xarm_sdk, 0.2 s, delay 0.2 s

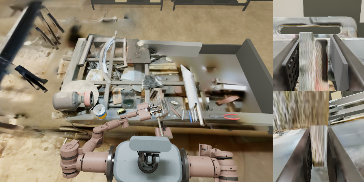R 432 -144 21, 98 18 0, 17 -95 -27, 12. L 471 -122 176, 19 -96 21, -98 -19 0, 27. Camera -89 38 1318, 54 3 -84, 4 -100 -1
right.set_servo_cartesian([432.0, -144.3, 20.7, -89.6, -74.1, -80.0])
right.set_gripper_position(126)
left.set_servo_cartesian([471.3, -121.9, 175.6, -0.5, -78.0, 101.6])
left.set_gripper_position(282)

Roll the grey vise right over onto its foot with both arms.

right.set_servo_cartesian([418.1, -122.2, 20.7, -89.3, -71.5, -78.2])
right.set_gripper_position(0)
left.set_servo_cartesian([458.4, -103.6, 174.9, -1.0, -80.1, 104.1])
left.set_gripper_position(0)
